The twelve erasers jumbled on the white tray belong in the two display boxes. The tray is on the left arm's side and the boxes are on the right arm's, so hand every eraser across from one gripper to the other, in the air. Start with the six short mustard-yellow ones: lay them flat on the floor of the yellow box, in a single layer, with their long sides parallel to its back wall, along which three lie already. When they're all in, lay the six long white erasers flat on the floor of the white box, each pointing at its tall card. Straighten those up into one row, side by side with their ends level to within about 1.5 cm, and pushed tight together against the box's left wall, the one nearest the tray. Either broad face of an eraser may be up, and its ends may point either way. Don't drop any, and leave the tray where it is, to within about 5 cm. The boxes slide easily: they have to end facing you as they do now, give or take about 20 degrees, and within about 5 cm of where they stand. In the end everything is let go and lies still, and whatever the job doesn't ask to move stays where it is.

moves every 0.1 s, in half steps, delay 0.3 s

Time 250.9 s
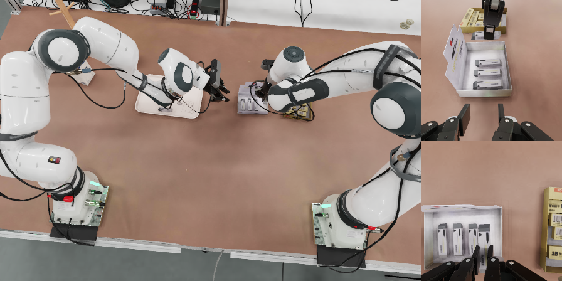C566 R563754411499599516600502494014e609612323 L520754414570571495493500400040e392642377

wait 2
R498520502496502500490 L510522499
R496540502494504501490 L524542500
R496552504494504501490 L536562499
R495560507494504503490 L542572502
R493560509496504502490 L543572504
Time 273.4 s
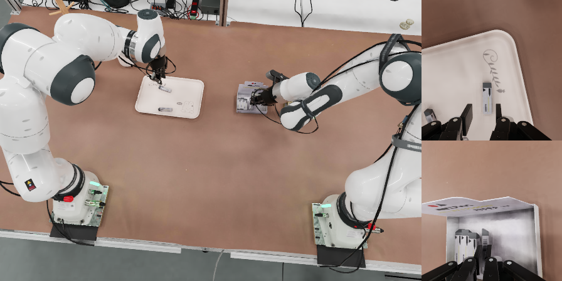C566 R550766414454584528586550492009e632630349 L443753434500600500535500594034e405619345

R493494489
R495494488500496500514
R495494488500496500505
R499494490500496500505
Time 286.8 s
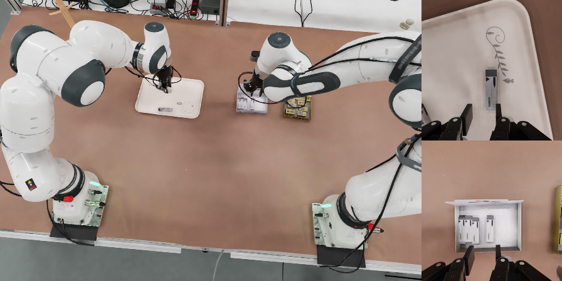C566 R550742410501599512600500493033e618612326 L449764430502600498535501594034e410623347

L504528520
L504524520
L504522520
L504522520
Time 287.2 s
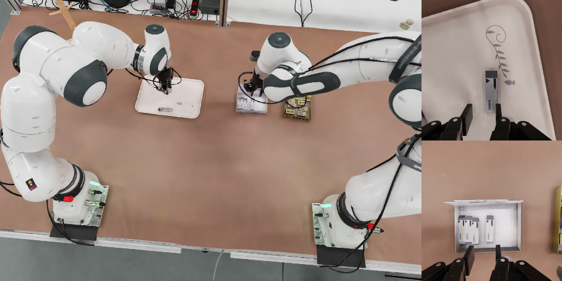C566 R551743410501599512600500493033e618612326 L448766429502600498535501594034e410624348

L506520520
L505516516
L505510512
L505504506
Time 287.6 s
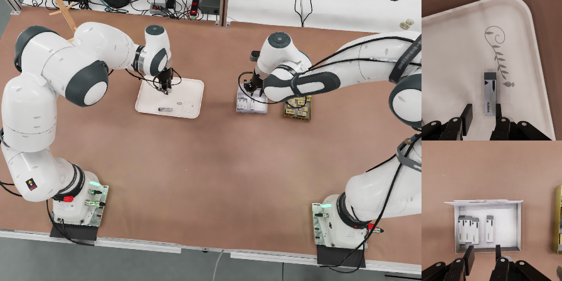C566 R551743410501599512600500493033e618612326 L448768430501600498535501594034e411625349

hold
L500494498
L498494496
L498494496
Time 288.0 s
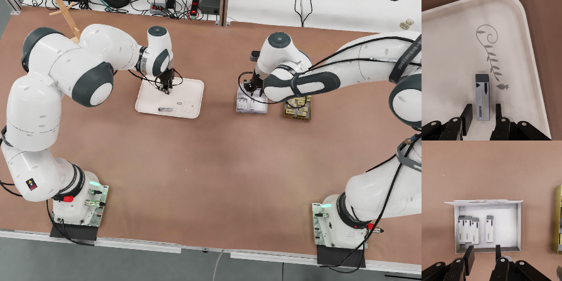C566 R551743410501599512600500493033e618612326 L449770432500600499535501594034e413627350

L497494494
L497494494
L497494494
L497494494
L497494494
L497494494498500500466
L497494494498500500466
L497494494498500500467
L497496494498500500483
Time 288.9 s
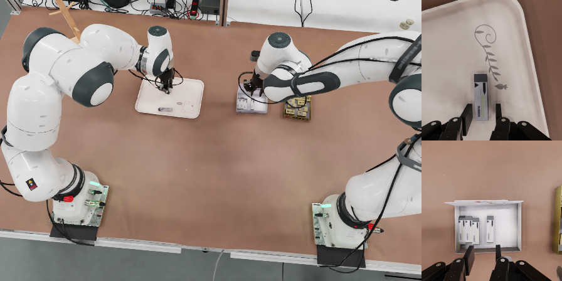C566 R550742410501599512600500493033e618612326 L449769433501600499535501594033e413628350

L497498494498500500484
L498498496498500500484
L498500496500500500484
hold
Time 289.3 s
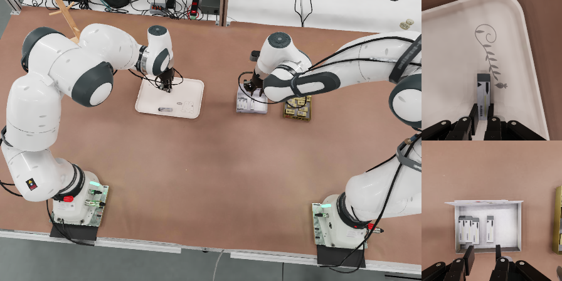C566 R550742410501599512600500493033e618612326 L449769432501600499535501594016e413627350

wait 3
R500484496 L500480500
R499468494 L500458502
R499440488 L500442502497510492490
R500418482 L498434498495520484490
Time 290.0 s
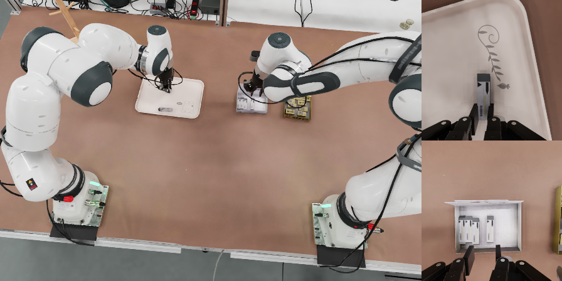C566 R550742410501599512600500493033e617612326 L449769432501600498535502594016e412627350

R502398474 L496430498492530477490
R505384471 L500430498489534469490
R502386478500498502500 L508430495491536465490
R499394486501498508500 L516430497493536463490
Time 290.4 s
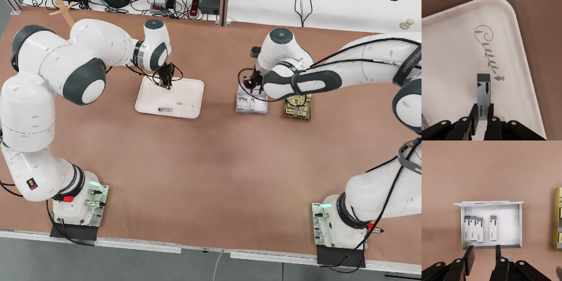C566 R549734410500599513600501492033e617609320 L450760432507600497543500590016e407622349

R497416494500498520500 L524432496494536460490
R496436498501498528500 L530436495496536460490
R496452502503498534500 L534440497498536460490
R493460509505498538500 L538442500500536460490
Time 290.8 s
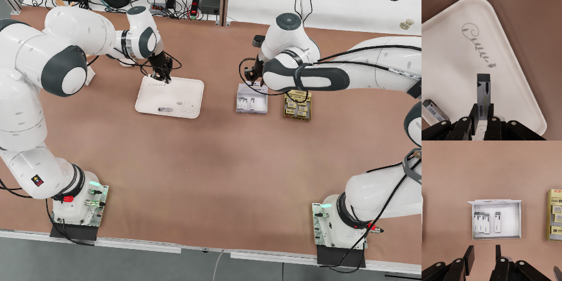C566 R546717408494599514600507493033e617605309 L451749432525596489559494580016e398617349

R487464513507498537500 L543444504504534459490
R486464517509500537500 L547444510506534459490
R480464522509500537500 L553446513508532459490
R476466522510498539500 L556446515508532457490
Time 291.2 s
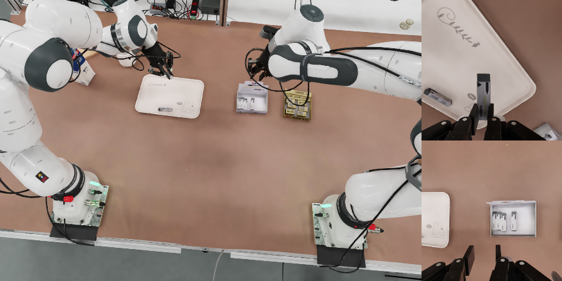C566 R544709409474595516596527494033e617603302 L456739431542589483571479567016e392615349

R470470525510498539500 L558450517510530457490
R466474525510498539500 L558452519512530457490
R462478528509498537500 L560454521514528457490
R457482530510498539500 L562458520514526457490
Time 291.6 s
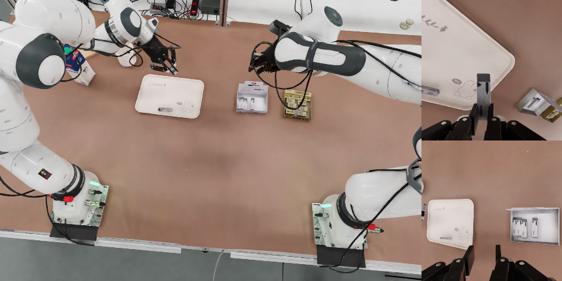C566 R541704413454586521588548495033e618603299 L463731431558579479575459553016e389614349

R453488534510498539500 L562462522516524456490
R450494541510496541500 L564466524518522456490
R448498547510496541500 L565470526520522456490
R443498553512496543500 L567474528520520454490
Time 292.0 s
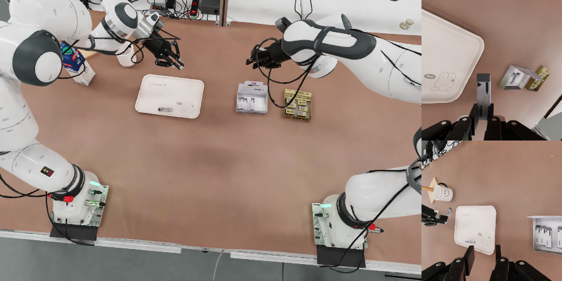C566 R537699417438574527576565499033e618603300 L471721431571566476570438537016e387614351

R439494558512496543500 L567476530520518454490
R435492560510494545500 L567478532522516454490
R435488562510494547500 L565478534522516456490
R436486564513496549500 L565478532524514456490
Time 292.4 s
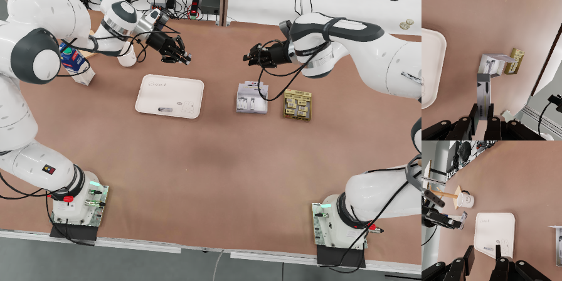C566 R533699421426559532563577503033e618604305 L479713431582551475556420521016e386615352

R440486566515496549500 L567476532524512454490
R444486567515498549500 L567476532526510453490
R446484569517498549500 L565476532526508453490
R450482567516500547500 L561478533524506458490
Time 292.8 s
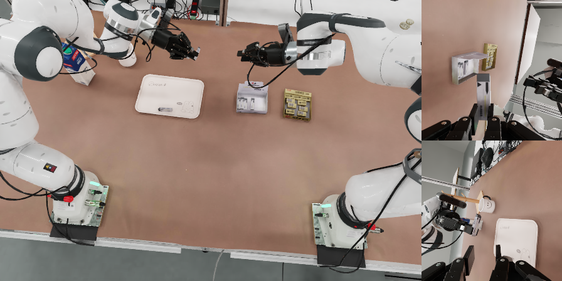C566 R526698426415540535546588509033e619606314 L488707432590535474537407504016e386617356

R459484558511500537500 L549490532517504468490
R465484555511500533500 L543494530514502473490
R467482551509500529500 L539496529512500475490
R470478547511500529500 L535496529510500475490
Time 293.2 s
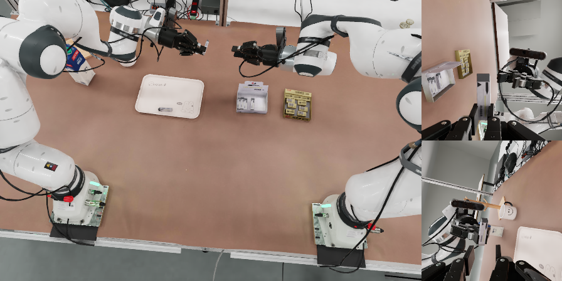C566 R521698431409521537529594516033e620610324 L496701432595519474517402488016e386620359

R474480545509500527500 L533500527508500479490
R480484540506500522500 L524506526505500484490
R482484540506502520500 L522508526503500486490
R483484538506502520500 L522508526503500486490
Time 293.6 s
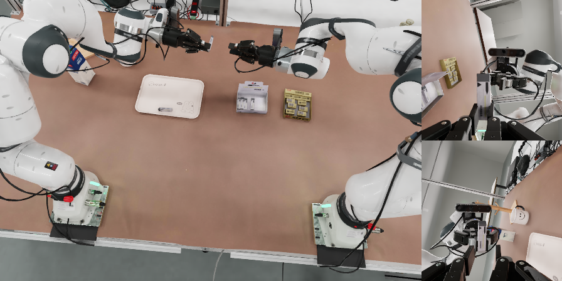C566 R517697434408511537519596520033e621614330 L500697433596511475506402480016e387621361

R481482538508502521500 L524508526503500484490
R481484536508502521500 L526508526503500484490
R483486536506502520500 L524510526501500486490
R487488533504502518500 L519514526499500490490
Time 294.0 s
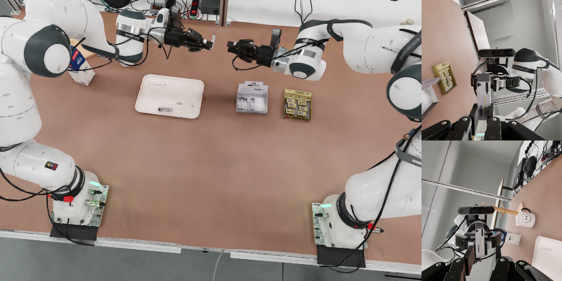C566 R516696436407506537515597521033e621616333 L501695433597507475501403476016e387622362

R489486531503500514500 L515516527497498492490
R491486529503500514500 L512518525495498494490
R492484527503500512500 L510518523496500496490
R492486525503500512500 L510520521496500496490
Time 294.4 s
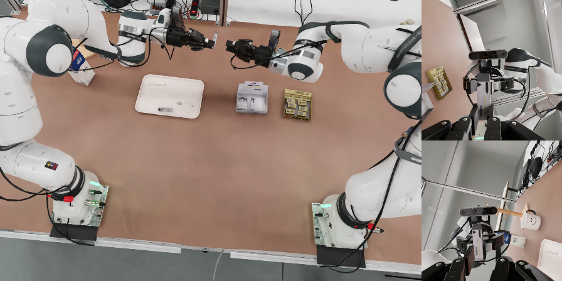C566 R515696437407502538512597523033e621617335 L503694434597504475497404473016e387623363

R494490523503502510500 L510520521
R495496516503502506500 L507518515
R495498509 L505512510
R496498502 L502504504
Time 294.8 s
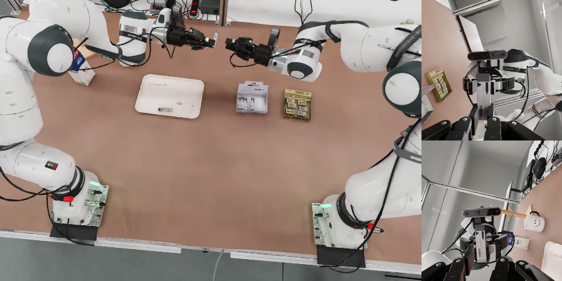C566 R514695439407499538508597524033e622619337 L504695435597502476496404473016e388625364

R498496498
R500496496 L500494496
R502496496 L499494494
R502498496 L497496494
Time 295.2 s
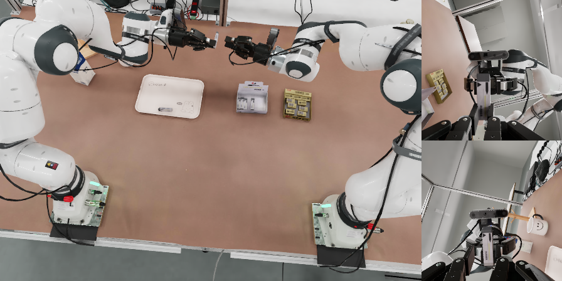C566 R514695441408496538506597524033e622620339 L505697437597501475494403474016e388627367

R504498496 L497498494
R504498496 L496498496
R504498496 L496498496
R504498496 L495498494
R502498496 L495498494
R502500496 L495498494
R502500496 L495500494
R502502496 L495502494
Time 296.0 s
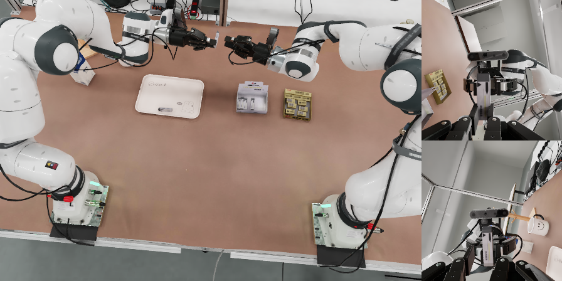C566 R514695441408496538506597525033e622620339 L505697437597501475494403475016e388627367

R502504496 L496504496
R501504494 L498504498
R502504496 L498504500
R502502496 L498504502
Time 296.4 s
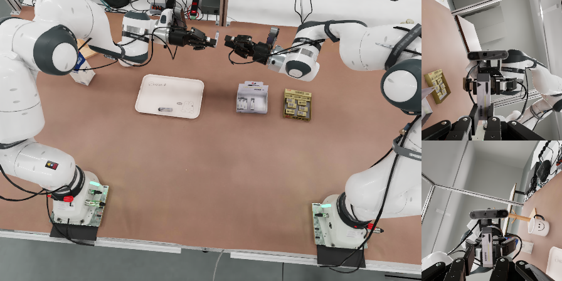C566 R514694441408496538507597525033e622620339 L505696437597501475494403475016e388627366

L500504502
hold
hold
hold
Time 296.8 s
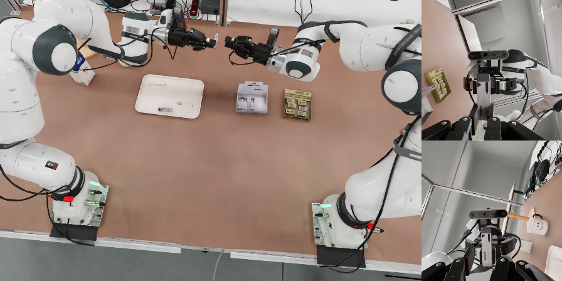C566 R514695440408497538507597525033e622620338 L504696436597501475495403475016e388626366

hold
R487498507500498502500
R475498510502496502500
R473496513502494502500
R465496515
R462500520
R462504522
R462508524
